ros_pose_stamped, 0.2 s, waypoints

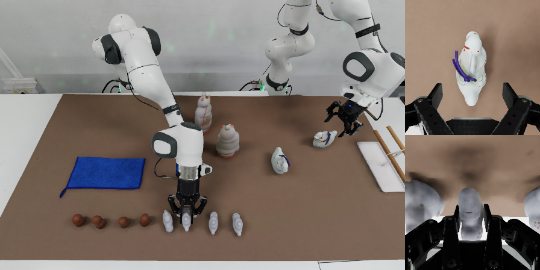R 793 -79 37, 65 -6 -76, 6 100 -2, 35. L 432 547 101, 7 -19 -98, -94 -35 1, 85. Camera 1036 -40 875, -59 2 -80, 1 100 2
right_pose: {position: {x: 0.7931, y: -0.0795, z: 0.0373}, orientation: {x: 0.022, y: 0.937, z: -0.022, w: 0.348}}
right_gripper: {position: 0.0352}
left_pose: {position: {x: 0.4321, y: 0.5468, z: 0.1014}, orientation: {x: 0.818, y: -0.567, z: 0.083, w: 0.062}}
left_gripper: {position: 0.0851}

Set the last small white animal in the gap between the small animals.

right_pose: {position: {x: 0.7971, y: -0.0628, z: 0.0376}, orientation: {x: 0.005, y: 0.935, z: 0.000, w: 0.355}}
right_gripper: {position: 0.0004}
left_pose: {position: {x: 0.4323, y: 0.5472, z: 0.1016}, orientation: {x: 0.822, y: -0.561, z: 0.084, w: 0.060}}
left_gripper: {position: 0.0845}
